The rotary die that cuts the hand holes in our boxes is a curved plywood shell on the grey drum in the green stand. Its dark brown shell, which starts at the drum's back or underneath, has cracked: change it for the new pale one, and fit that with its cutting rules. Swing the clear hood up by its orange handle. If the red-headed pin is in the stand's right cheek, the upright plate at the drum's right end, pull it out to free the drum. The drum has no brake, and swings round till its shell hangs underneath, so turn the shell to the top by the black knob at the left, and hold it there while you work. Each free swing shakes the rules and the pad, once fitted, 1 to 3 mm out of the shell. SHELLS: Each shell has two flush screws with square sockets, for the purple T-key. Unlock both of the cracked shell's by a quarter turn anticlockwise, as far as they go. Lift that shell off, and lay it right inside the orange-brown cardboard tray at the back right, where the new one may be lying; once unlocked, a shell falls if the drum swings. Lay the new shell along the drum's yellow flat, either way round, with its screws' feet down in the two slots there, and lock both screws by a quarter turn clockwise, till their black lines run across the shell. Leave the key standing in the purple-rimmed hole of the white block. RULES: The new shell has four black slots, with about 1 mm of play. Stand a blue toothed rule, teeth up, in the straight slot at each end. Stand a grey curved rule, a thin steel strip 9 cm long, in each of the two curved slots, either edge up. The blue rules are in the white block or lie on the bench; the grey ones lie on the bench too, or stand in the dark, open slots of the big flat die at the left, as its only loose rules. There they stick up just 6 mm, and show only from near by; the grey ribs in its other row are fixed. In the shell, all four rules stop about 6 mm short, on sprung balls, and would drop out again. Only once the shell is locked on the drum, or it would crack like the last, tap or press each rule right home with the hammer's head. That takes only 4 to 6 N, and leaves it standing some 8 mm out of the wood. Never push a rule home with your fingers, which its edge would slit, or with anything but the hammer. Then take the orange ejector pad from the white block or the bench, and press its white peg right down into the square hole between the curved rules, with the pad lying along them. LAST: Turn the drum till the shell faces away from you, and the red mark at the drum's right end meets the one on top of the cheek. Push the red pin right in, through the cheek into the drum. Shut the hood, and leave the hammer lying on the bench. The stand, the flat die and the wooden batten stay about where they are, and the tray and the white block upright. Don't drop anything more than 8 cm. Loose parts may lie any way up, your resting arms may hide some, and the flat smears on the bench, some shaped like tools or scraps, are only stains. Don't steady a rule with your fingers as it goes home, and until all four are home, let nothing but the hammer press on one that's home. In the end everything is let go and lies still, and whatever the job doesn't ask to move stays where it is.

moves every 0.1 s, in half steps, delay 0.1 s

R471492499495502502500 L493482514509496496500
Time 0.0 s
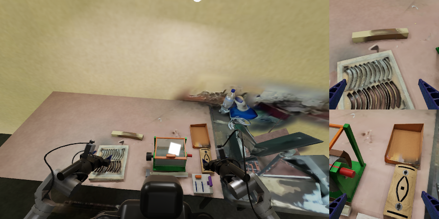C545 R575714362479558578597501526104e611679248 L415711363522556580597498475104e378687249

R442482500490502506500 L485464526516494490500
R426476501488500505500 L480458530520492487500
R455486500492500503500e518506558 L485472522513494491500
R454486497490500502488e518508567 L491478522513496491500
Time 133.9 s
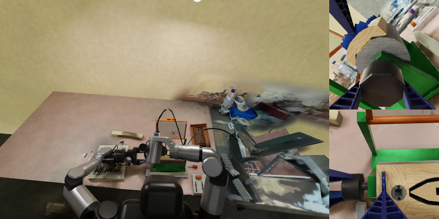C545 R495725374502586551600498499002e554653323 L482744375600499499500576435054e390709321

hold
hold
hold
R501502498498502499514
R501502498498502499510
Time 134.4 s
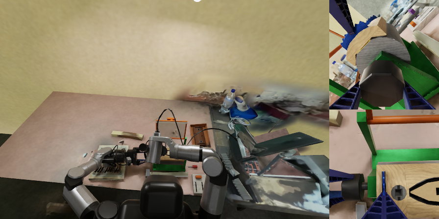C545 R495726374502586550600498499003e554653324 L482744375600499499500576435054e390709321

R500500500500500500507
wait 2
R501496503
R500482500
R500470500
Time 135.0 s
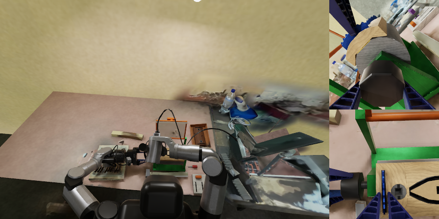C545 R495726374503587549600498499012e554653324 L482744375600499499500576435054e390709321

R498460499
R498460499
R498474499
R500488500
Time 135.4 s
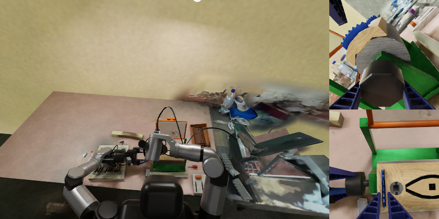C545 R495720374502587549600498499012e554652322 L482744375600499499500576435054e390709321

R502496501
R500496500
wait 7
R499512502
R501524503
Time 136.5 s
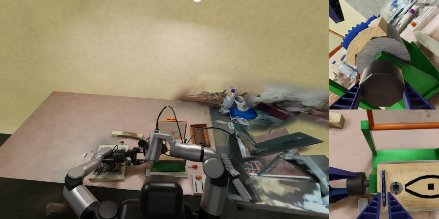C545 R495719374502587550600498499012e554652322 L482744375600499499500576435054e390709321

R501534503
R501536503
R502524501
R503510499
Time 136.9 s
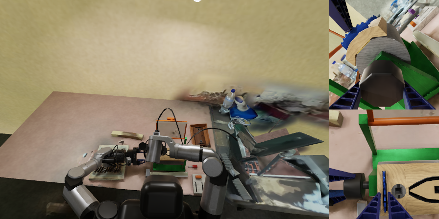C545 R495724374502587550600498499012e554653323 L482744375600499499500576435054e390709321

R500502500500500500488
R500502500500500500488
hold
hold
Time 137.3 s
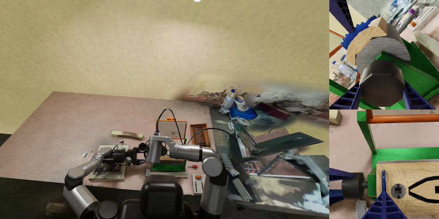C545 R495725374502587550600498499002e554653323 L482744375600499499500576435054e390709321

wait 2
R501502498
R500502496
R500502496
R500502496
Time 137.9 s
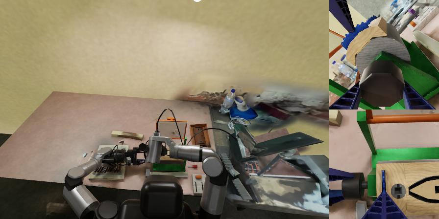C545 R495725374502586550600498499002e554653323 L482744375600499499500576435054e390709321

R499502497498500499514
R499502497498500499510
R501500498500500500507
hold
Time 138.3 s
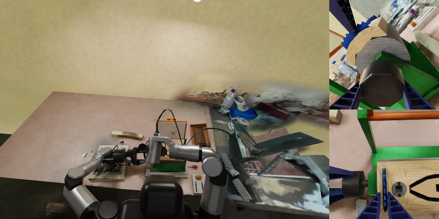C545 R495725373502587549600498499012e554653323 L482744375600499499500576435054e390709321

hold
hold
R500472500
R499446497
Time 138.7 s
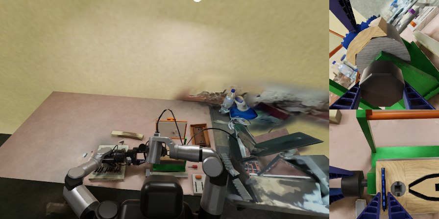C545 R495725373503587549600498499012e554653323 L482744375600499499500576435054e390709321

R498458499
R499486502
hold
hold
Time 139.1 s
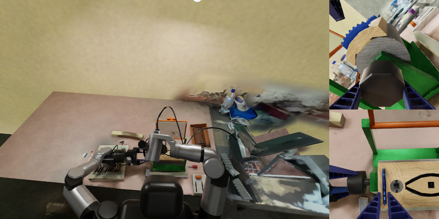C545 R495719373502587550600498499012e554651322 L482744375600499499500576435054e390709321

R501512503
R501520503
R502522501
R500518500
R499516502
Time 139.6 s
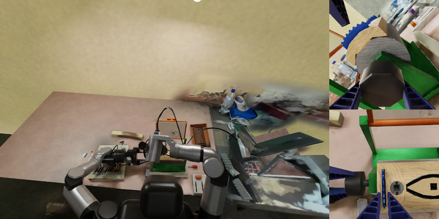C545 R495722373502587550600498499012e554652322 L482744375600499499500576435054e390709321

R499514502
R500512500
R500512500
R500510500
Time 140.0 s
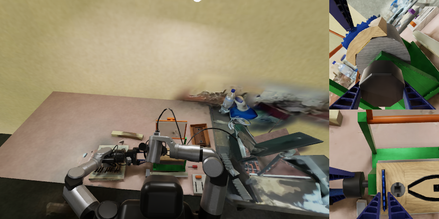C545 R495724374502587550600498499012e554653323 L482744375600499499500576435054e390709321

R500506500
hold
R500502500500500500488
R500502500500500500488
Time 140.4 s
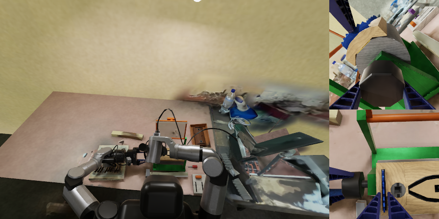C545 R495725374502587550600498499007e554653323 L482744375600499499500576435054e390709321

hold
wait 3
R499500497
R500500496
R500500496
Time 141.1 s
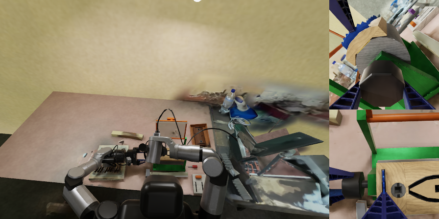C545 R495725373502587550600498499002e554653323 L482744375600499499500576435054e390709321

hold
hold
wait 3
R500500500500500500514
R500500500500500500510
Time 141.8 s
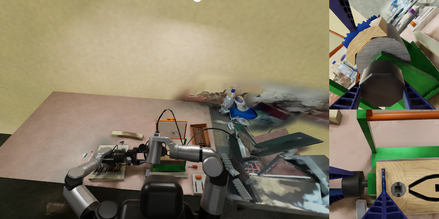C545 R495725373502587550600498499003e554653323 L482744375600499499500576435054e390709321

R500498500500500500507
hold
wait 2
R500472500
R499446497
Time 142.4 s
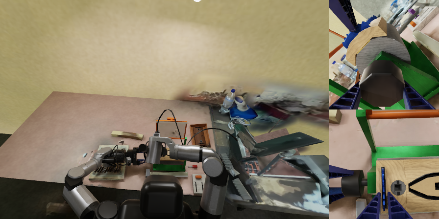C545 R495724373503587549600498499012e554652323 L482744375600499499500576435054e390709321

R497458501
R498486504
R502502501
hold
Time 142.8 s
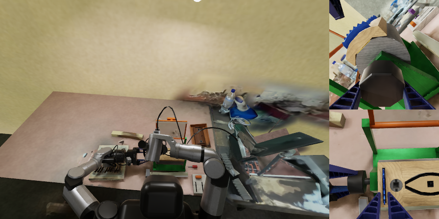C545 R495718372502587550600498499012e556651321 L482744375600499499500576435054e390709321

R520498505508488506500
R538494508517476511500
R550496507521472517500
R549498504522472520500
R552498503520478523509
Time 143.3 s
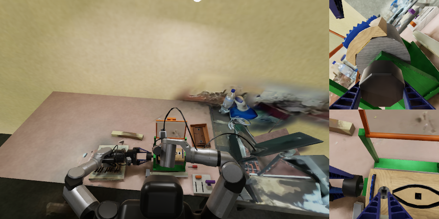C545 R502716375485579560599507515012e573653317 L482744375600499499500576435054e390709321

R549496500519480525509
R551496501520484528521
R553498502521486530516
R555500503521490530517
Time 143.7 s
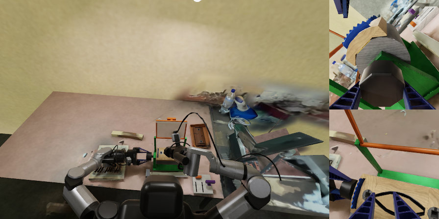C545 R512714376462563568593523530030e598662305 L482744375600499499500576435054e390709321

R555502501519492529509
R555502501522492529513
R561502503522494529509
R559508503522492527512
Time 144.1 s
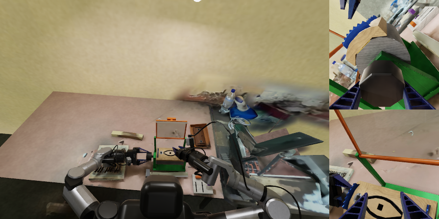C545 R524712377446541574584536541048e613674286 L482744375600499499500576435054e390709321

R561508508525492526508
R561514508527488522512
R560512510529486519509
R553518506526482511520
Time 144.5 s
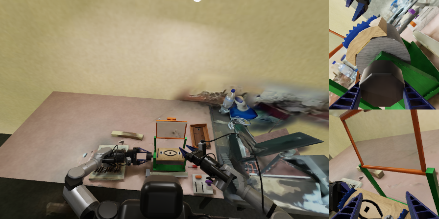C545 R534711378434514574572539557063e617680273 L482744375600499499500576435054e390709321

R548518506527482504516
R537518503527478500517
R530516499527476495510
R521516499525474490513
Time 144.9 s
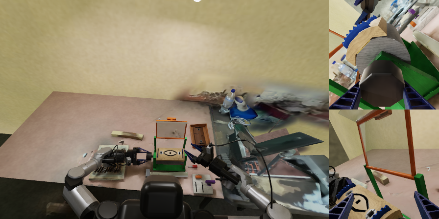C545 R542713378423497563560527575086e616680278 L482744375600499499500576435054e390709321

R515516496522474487508
R509516496519472485511
R505518494518472482507
R504520493515472478500
